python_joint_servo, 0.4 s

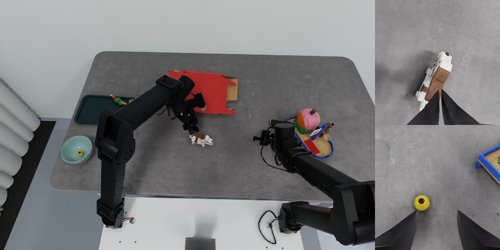R joints 9 71 27 2 13 12, 326 -292 61, 73 -11 -68, -15 -99 0, 41. L joints -31 115 99 -64 29 43, 319 18 108, -13 -48 -87, -95 -18 25, 0. Camera -137 34 872, 53 2 -85, 3 -100 -1
right.servo_j([0.155, 1.236, 0.463, 0.033, 0.223, 0.213])
right.gripper.move(0.041)
left.servo_j([-0.548, 2.008, 1.729, -1.122, 0.499, 0.755])
left.gripper.move(0.000)

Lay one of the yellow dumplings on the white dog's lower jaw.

right.servo_j([0.163, 1.238, 0.387, 0.159, 0.152, 0.136])
right.gripper.move(0.043)
